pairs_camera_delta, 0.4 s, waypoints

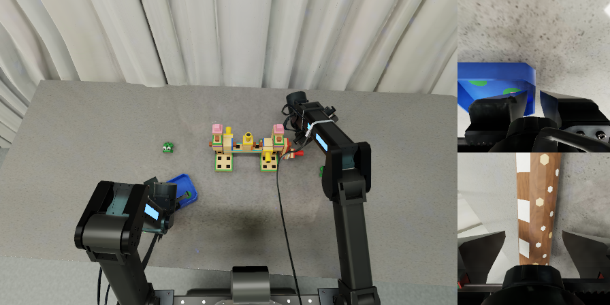R 335 -80 988, 63 9 77, -65 60 46, 76. L -219 170 937, -22 -2 98, -88 44 -19, 19. Camera 936, -2 -43 -90

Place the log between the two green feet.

R: position x=+36 y=+18 z=+29 rotation rx=+0.1 ry=-0.7 rz=-0.2 grip=+1 | L: position x=+0 y=+0 z=+0 rotation rx=-0.1 ry=+0.0 rz=+0.0 grip=+1
